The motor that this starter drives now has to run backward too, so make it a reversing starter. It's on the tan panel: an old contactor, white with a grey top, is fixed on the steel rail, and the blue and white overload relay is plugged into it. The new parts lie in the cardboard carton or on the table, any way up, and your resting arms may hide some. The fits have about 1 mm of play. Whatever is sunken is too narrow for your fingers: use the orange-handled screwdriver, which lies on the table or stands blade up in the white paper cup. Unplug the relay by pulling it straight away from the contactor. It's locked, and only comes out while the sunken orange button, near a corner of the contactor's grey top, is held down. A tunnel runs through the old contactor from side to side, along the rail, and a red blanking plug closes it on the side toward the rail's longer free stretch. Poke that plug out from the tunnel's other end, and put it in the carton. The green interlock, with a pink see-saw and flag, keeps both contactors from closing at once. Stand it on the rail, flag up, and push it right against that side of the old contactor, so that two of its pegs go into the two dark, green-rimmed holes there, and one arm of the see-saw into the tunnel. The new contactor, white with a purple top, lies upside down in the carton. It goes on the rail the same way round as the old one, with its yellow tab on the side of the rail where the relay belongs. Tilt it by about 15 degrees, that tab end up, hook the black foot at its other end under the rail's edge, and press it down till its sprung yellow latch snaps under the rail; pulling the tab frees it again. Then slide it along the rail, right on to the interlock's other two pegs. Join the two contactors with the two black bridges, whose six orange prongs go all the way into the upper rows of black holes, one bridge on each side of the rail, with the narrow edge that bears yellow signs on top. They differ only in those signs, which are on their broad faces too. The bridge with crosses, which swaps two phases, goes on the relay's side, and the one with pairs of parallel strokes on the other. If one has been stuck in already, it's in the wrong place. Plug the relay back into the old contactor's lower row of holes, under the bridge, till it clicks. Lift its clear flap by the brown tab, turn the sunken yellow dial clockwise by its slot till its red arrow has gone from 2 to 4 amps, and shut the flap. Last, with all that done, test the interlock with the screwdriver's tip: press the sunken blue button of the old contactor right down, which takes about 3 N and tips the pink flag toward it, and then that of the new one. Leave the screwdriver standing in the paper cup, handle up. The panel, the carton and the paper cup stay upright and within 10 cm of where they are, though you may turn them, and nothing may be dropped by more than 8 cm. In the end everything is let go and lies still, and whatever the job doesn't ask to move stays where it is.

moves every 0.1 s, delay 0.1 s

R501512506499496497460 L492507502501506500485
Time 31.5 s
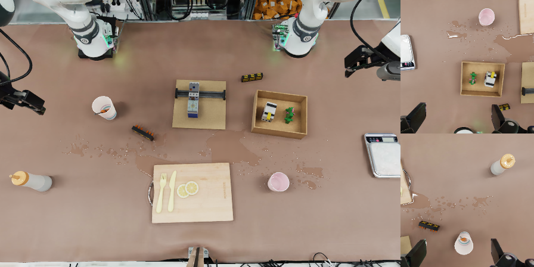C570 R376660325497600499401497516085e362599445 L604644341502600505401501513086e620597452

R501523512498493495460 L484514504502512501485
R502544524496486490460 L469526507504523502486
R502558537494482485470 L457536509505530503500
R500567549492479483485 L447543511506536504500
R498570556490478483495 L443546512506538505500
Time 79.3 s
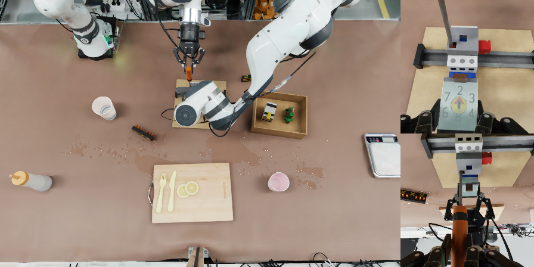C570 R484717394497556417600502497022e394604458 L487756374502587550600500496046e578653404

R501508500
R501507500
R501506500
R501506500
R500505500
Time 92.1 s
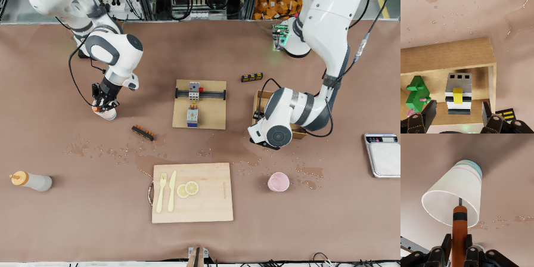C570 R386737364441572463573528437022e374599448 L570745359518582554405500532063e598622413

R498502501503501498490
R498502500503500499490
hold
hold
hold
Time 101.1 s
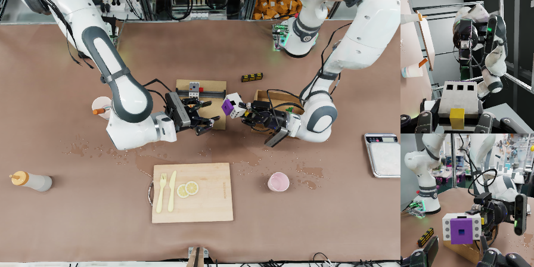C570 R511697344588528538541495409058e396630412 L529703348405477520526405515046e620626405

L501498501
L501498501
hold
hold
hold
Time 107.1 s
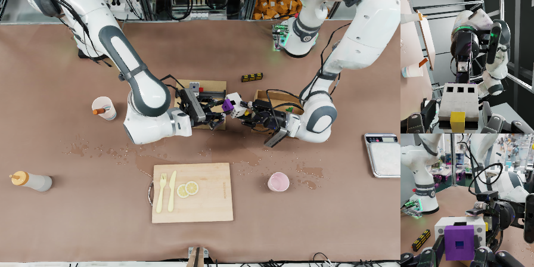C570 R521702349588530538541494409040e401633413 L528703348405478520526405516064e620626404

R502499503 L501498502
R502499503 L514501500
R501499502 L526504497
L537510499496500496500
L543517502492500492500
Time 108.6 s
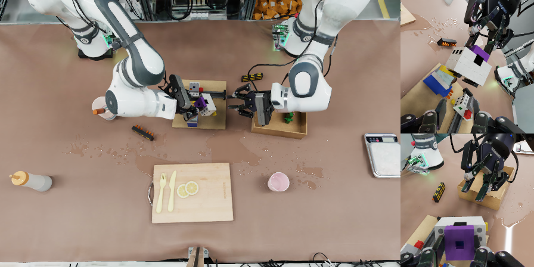C570 R491719362565571527533506406040e392613430 L521722367416551519475434571037e610606431

R417530544497512530490 L477520537471518469500
R418530544497512529490 L476519535473518469500
R418529544496512528490 L474518533475519469500
R419528543495512527490 L473516532477520470500
R419528542494513527490 L471516530479521470500
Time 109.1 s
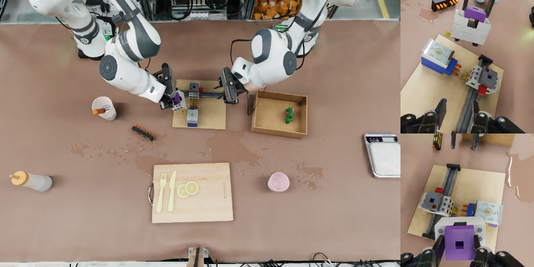C570 R461733375533594513516508402040e383603443 L511733384455588514478474594037e602603442

R419527542493514526490 L470517529481522471500
R423525541493513524490 L468520525483522471500
R427524539493513522490 L464521522485522472500
R441517532494511517490 L466519515490518477500
R453512525495509513490 L470516508493514482500
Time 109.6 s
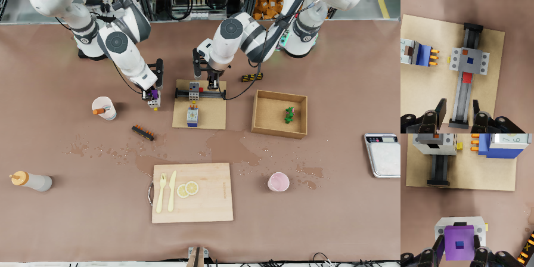C570 R437744387503600501501501400040e377600449 L503739397492600504498496600037e594605443

R470504517497506507490 L479510498496509489500
R481499510499504503490 L486505492497505494500
R488497506 L491501489498503498500
R490496504 L493498490497502499500
R490496504 L494497492497502499500
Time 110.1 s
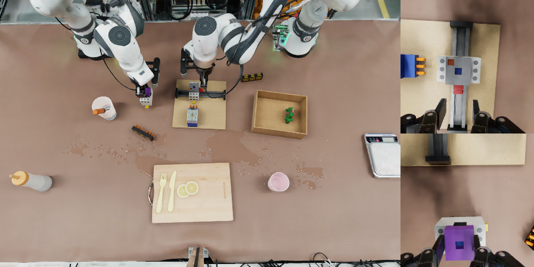C570 R433746389499600499498499400040e374599451 L500742397498600503503497600037e588609441

R490496504 L493496494498502499500
R491496505 L493497496
R494497505 L494499498
R497498504 L496501499
R499499502 L498503500
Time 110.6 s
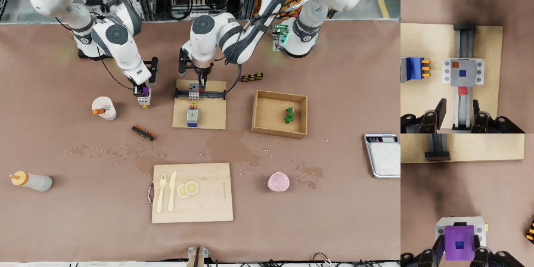C570 R431745390499600499496499400040e373598452 L498740396499600501504499600037e587609441

L500502500
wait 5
R501501498
R501501498
R501501498
R501501498
R501501498 L502508501
R501501498 L502517502499500500500
R501501498 L502523502
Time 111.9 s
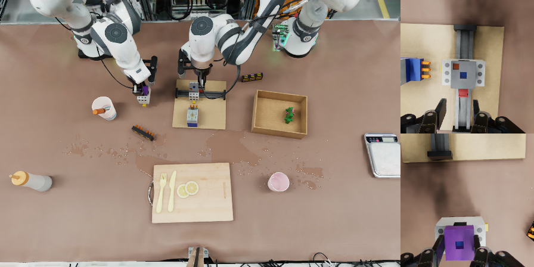C570 R431745391499600499496499400040e372598452 L498742396500600501504499600037e586610441

R501501498 L502527502
R500501498 L499527502
R500502499 L499524501
R500502499 L498521500
R500502499 L498520500
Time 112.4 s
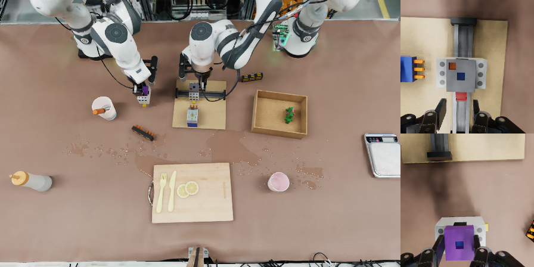C570 R431744390499600499496499400040e372598452 L499749396501600502504498600037e583612438

L498518500
L498518500
L498514500
L498511500
L498508499
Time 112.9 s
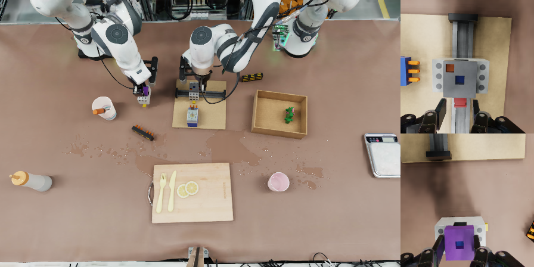C570 R431745390499600499496499400040e373598452 L499753396501600502504498600037e582614437

L498506499
L499505500499500502464
L500504501499500501464
L501502501499500501466
L502500501500500500480
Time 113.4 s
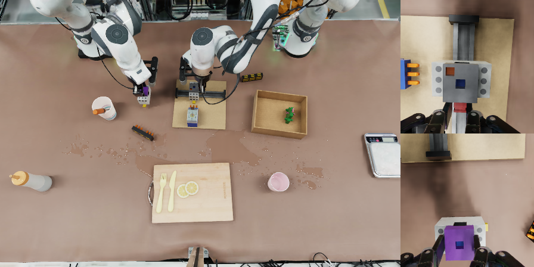C570 R431745390499600499496499400040e373598452 L498754396499600500504500600017e581614437

L501500500500500500483
L501500500500500500483
L501500500500500500483
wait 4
L505500500
L508500500
L511500500
L515500500
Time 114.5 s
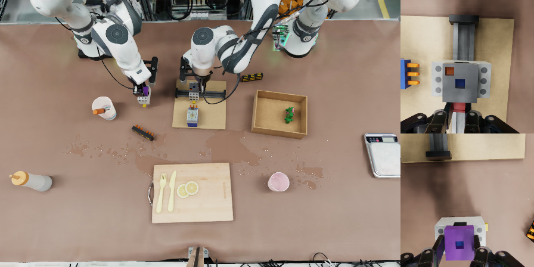C570 R431745390499600499496499400040e373598452 L498754396498600500504500600017e581614437

L517499500
L520499500
L519499500
L515499500
L510497500
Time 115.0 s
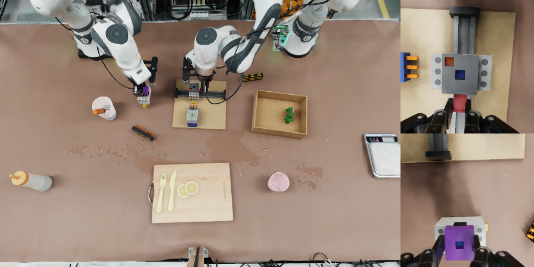C570 R431745390499600499496499400040e373598452 L503756396499600500503500600017e582613438

L504494499
L502492498
L501492498
L501492499
L501494500
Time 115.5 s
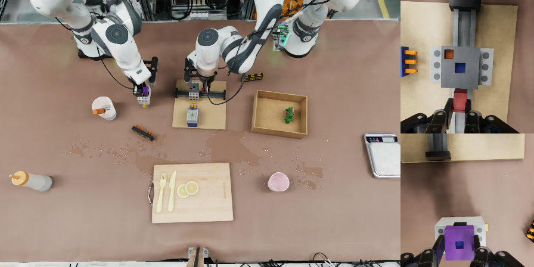C570 R431745390499600499496499400040e373598452 L503755395499600499503501600017e583613438

L502496502
L502499503
L502500503
L501501502
hold
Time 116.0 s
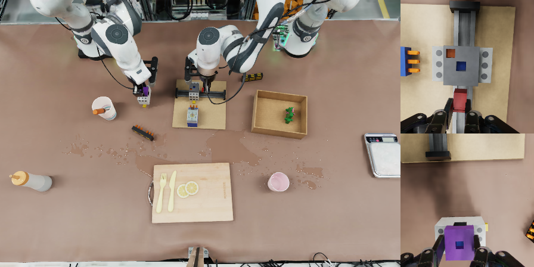C570 R431745390499600499496499400040e373598452 L503754396499600500504500600017e584612438

hold
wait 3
L499487500
L499473500
L509461495
L519453491
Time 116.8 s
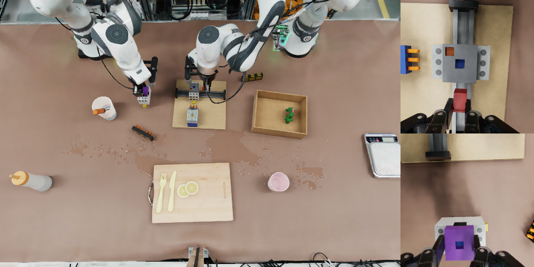C570 R431745390499600499496499400040e373598452 L504748395500600500505500600017e588609440

L543460482
L565471477
L581484474
L588493473
L587498473
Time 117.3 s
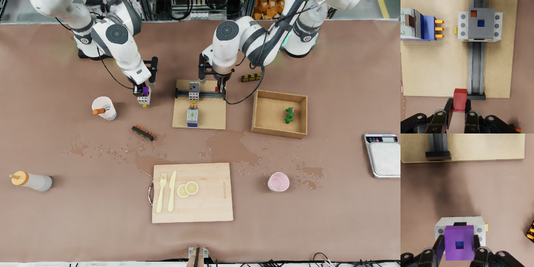C570 R431745390499600499496499400040e373598452 L526739386501600501505499600017e599603444

L583500472
L579504472498499503490
L577508471498499503490
L573514472498499503490
L568520472498500503490
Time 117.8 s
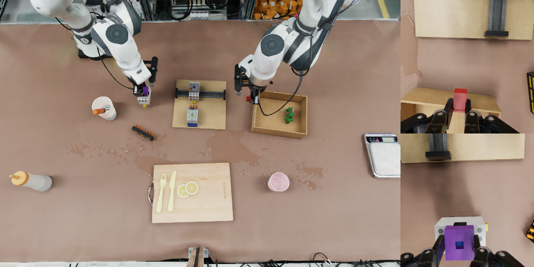C570 R431745390499600499496499400040e373598452 L562742373502600502505498600017e609600447

L546525480498500503490
L526528487498499503490
L506523493
L495517495
L493512494
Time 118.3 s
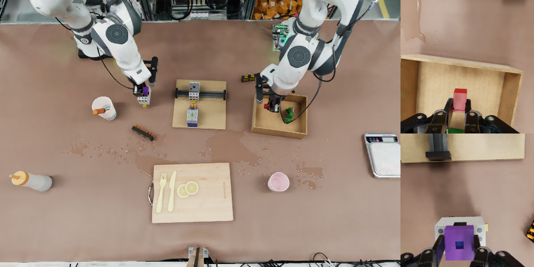C570 R431745390499600499496499400040e373598452 L573748371501600501504499600017e612600445

L493508494
L492506493
L492505493
L493505495
L495505497
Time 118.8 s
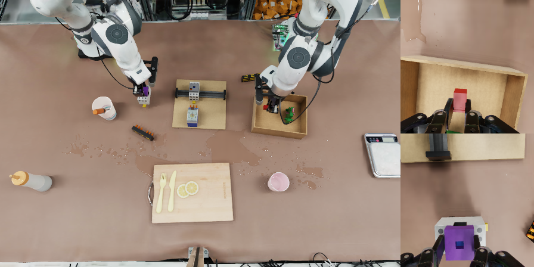C570 R431745390499600499496499400040e373598452 L572749370499600500504500600017e611601443

L496503497
L498501497
L499499497
L500498498
hold
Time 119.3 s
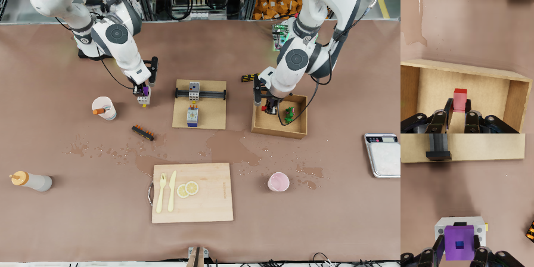C570 R431745390499600499496499400040e373598452 L571750369499600500504501600017e610601442

L502499501
L502499502
L501499502
L501499502
L501499502
L501499502
L501499502
L503511503
L505523503
L506532504501499500490
L507538502
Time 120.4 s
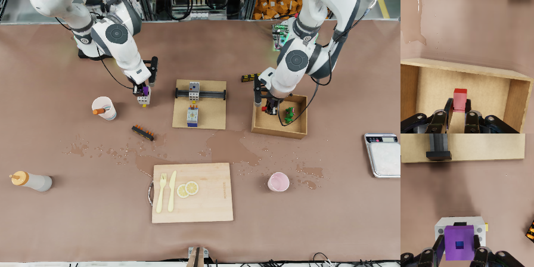C570 R431745390499600499496499400040e372598452 L572754370499600501504499600017e609603439

L505534500
L503527498
L502519497
L500514496
L500508495
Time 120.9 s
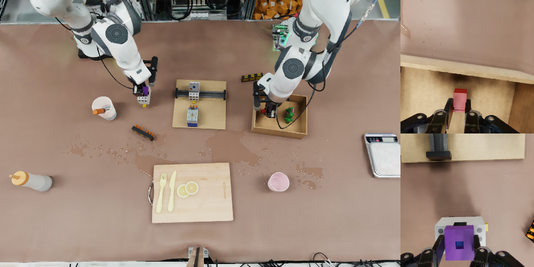C570 R431745390499600499496499400040e372598452 L573762371500600502503498600017e606605433

L500505494
L500504494
L500503494
L500503494
L500503494
L500503496
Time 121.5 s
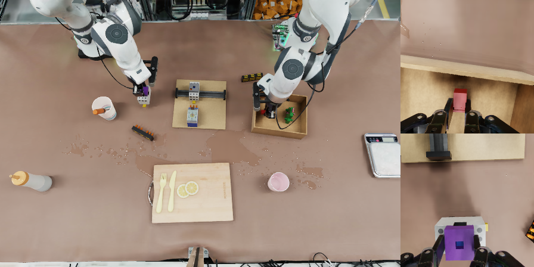C570 R431745390499600499496499400040e372598452 L573763370499600501503499600017e605606432

L500503497
L499502499
L498501500
L497500500
L498499501
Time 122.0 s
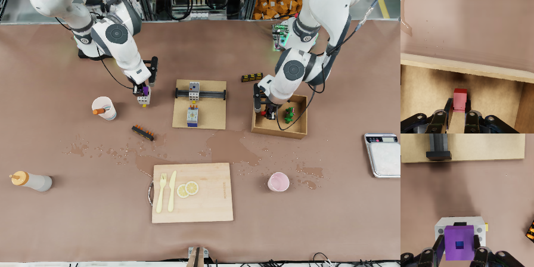C570 R431745390499600499496499400040e372598452 L573764369499600500503500600017e605607431

hold
hold
hold
hold
L501499501500499500514
L500499501500499500513
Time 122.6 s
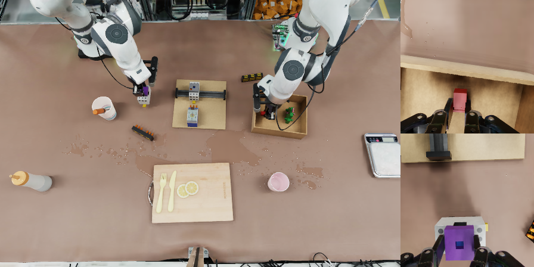C570 R431745390499600499496499400040e372598452 L573764369499600500503500600017e605607431

L500499501500499499513
L500499501500499499506
hold
hold
hold
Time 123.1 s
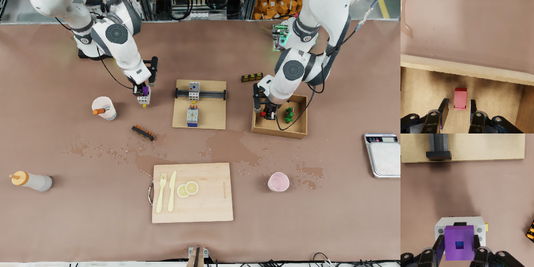C570 R431745390499600499496499400040e372598452 L573764369499600500502500600030e605607431

hold
hold
hold
hold
L502486500
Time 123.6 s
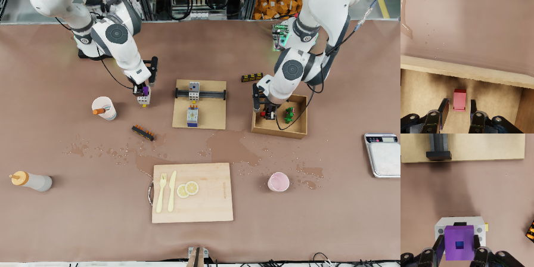C570 R431745390499600499496499400040e372598452 L572764370499600500502500600030e606606433

L503473500
L502454500
L502438500
L521440498499505501540
L540448497499509501540
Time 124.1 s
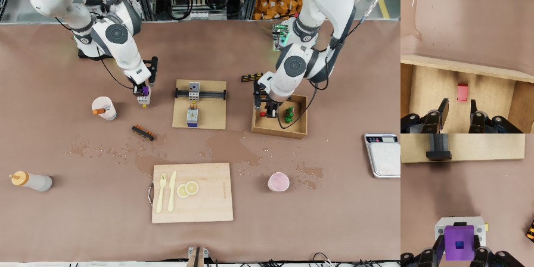C570 R431745390499600499496499400040e372598452 L573750368500600501504499600038e610602440

L562467496500515500540
L577484497500517500528
L569495499500516500517
L555499501500513500505
L530499503500509500500
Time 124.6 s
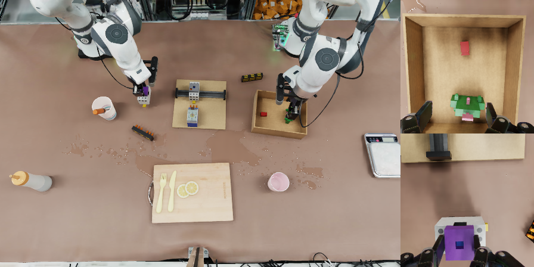C570 R431745390499600499496499400040e372598452 L595744365500600501519499598072e618599448

L513498503499506501500
L504497504499504501500
L502497504499503501500
L502497504499503501500
L502497504499503501500
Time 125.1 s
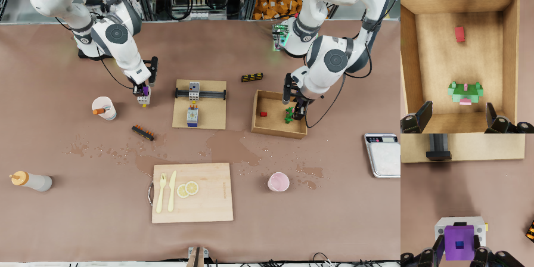C570 R431745390499600499496499400040e372598452 L598744365500600502522498598072e619598448

L502497503
L502497502
L502498501
hold
hold
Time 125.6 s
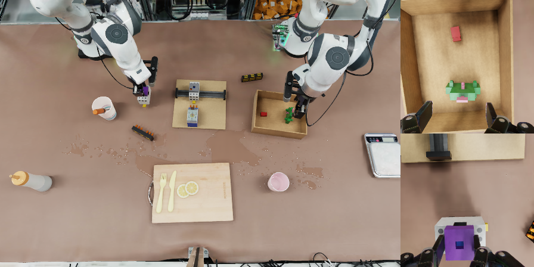C570 R431745390499600499496499400040e372598452 L599743366500600501524499597072e620598450

L498501498
L498501498
L498501498
L499502499
L499502499
L499502499
L499502499
L499502499
L502512500
L505523500500498501500
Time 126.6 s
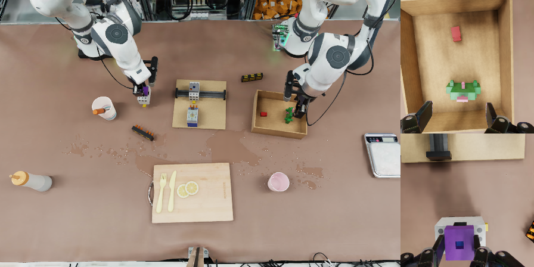C570 R431745390499600499496499400040e372598452 L599743366499600500524500597072e619598449

L506530501
L507533501
L505531500
L503527499
L502524499
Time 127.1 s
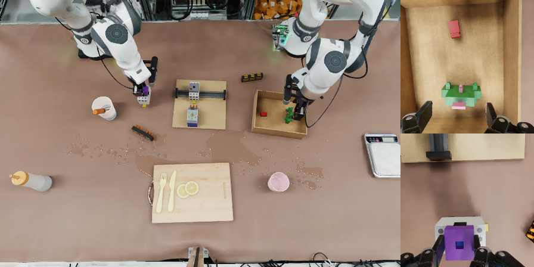C570 R431745390499600499496499400040e372598452 L600752367499600500522500598072e618600444

L501522498
L501516498
L500511498
L499506497
L499503497
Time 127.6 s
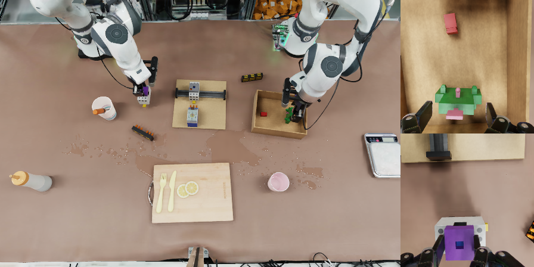C570 R431745390499600499496499400040e372598452 L601757367499600500522500598072e616602439

L499502496
L499503497
L500503497501500500460
L500503498501500500460
L500502499501500500460
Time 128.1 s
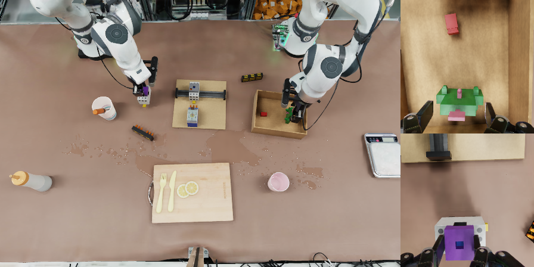C570 R431745390499600499496499400040e372598452 L600757366499600500522500597055e616602438

L500501500501500500460
L500500501501500500460
L500500501501500500460
L500500501501500500460
hold
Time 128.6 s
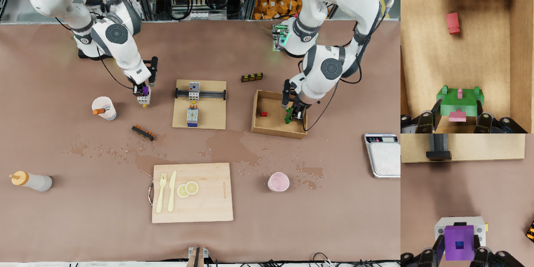C570 R431745390499600499496499400040e372598452 L600758366498600501522500597044e615602437

hold
hold
hold
L500487501
L500475501
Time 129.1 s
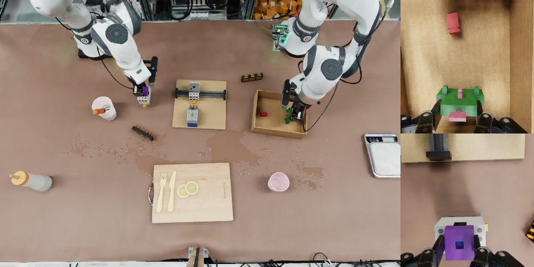C570 R431745390499600499496499400040e372598452 L600758366499600501522499597044e616602438

L500465501
L501456501
L502462502
L504471504497499499490
L505481505497499498490
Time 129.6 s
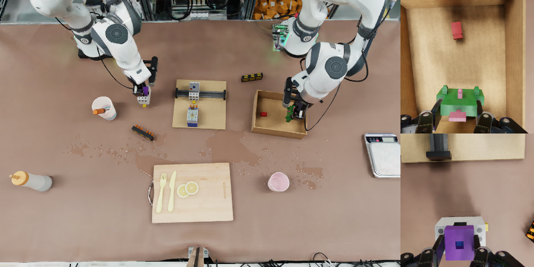C570 R431745390499600499496499400040e372598452 L599749365497600503523498597044e617600443

L506489506498499498490
L506492507
L506492507
L505492506
L504492505
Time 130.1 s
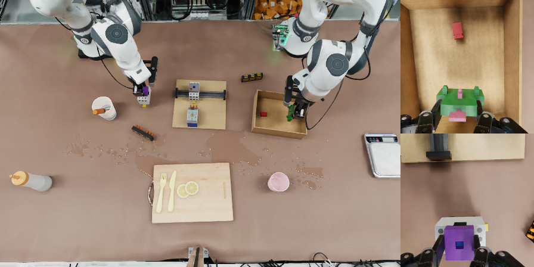C570 R431745390499600499496499400040e372598452 L600748366499600502522498598044e618599446

L503494503
L502496502
hold
hold
L499503498
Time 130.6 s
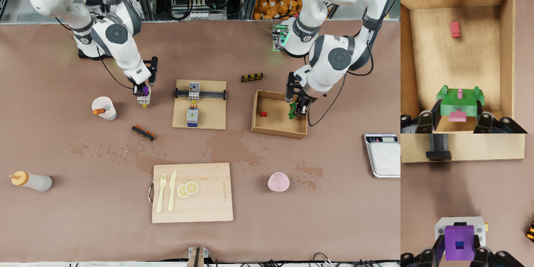C570 R431745390499600499496499400040e372598452 L601746367499600501522499598044e619598449

L499503498
L499503498
L499503498
L499503498
L499503498
L499503498
L492492500
L485480502
L464469508500498500490
L445458514499497500490
L428458521498497501490
L421461525498497501490
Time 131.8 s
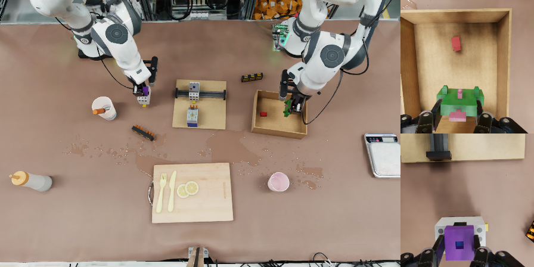C570 R431745390499600499496499400040e372598452 L588739370500600502519498598044e619597453

L419469527498496501490
L419477528499496501490
L417485527500496501490
L416489526500496502490
L415496525501495502490
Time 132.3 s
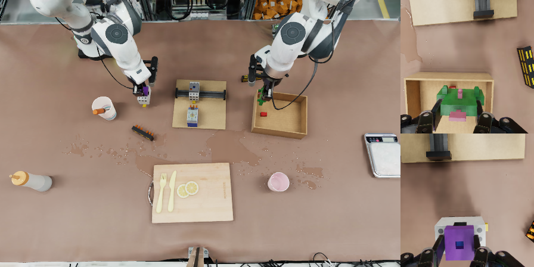C570 R431745390499600499496499400040e372598452 L558731380500600499515501599044e615597458

L413502524502495502490
L412509523503495501490
L411513522503496501490
L411520521502496501490
L412525520502496500490
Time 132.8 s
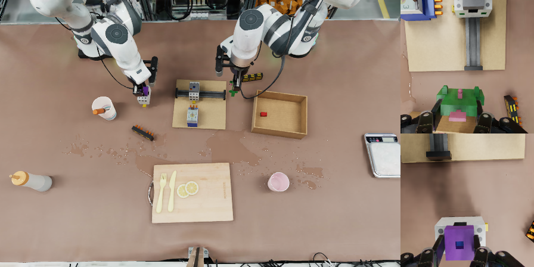C570 R431745390499600499496499400040e372598452 L528732390499600499509501600044e605600452

L420534518502496500490
L426542515502496501490
L446544509502497501490
L463542503
L478536498
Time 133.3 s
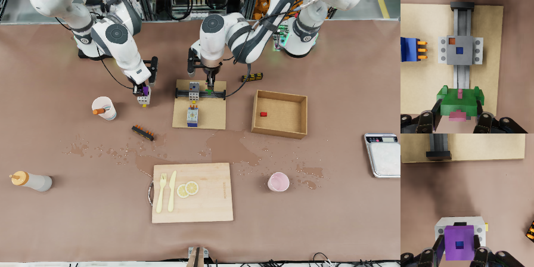C570 R431745390499600499496499400040e372598452 L505747398501600501504499600044e591608440

L486529495
L490517495
L490507497499500503490
L490500498498500503490
L490498499498500503490
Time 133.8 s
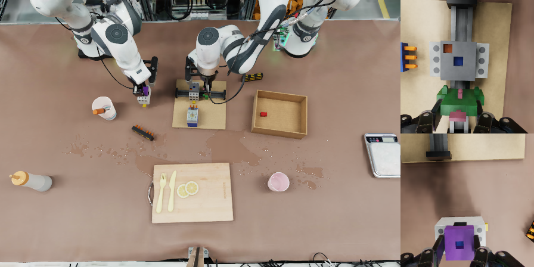C570 R431745390499600499496499400040e372598452 L504753397501600502504498600044e586612435

L491498499
L492498499
L494498499
L497499499
hold
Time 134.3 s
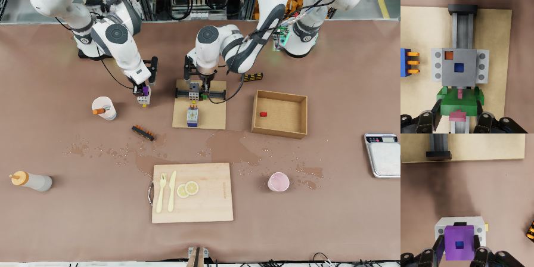C570 R431745390499600499496499400040e372598452 L502753396499600500504500600044e586612435

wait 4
L498501501
L497502501
L495503501
L494504500
L495504499
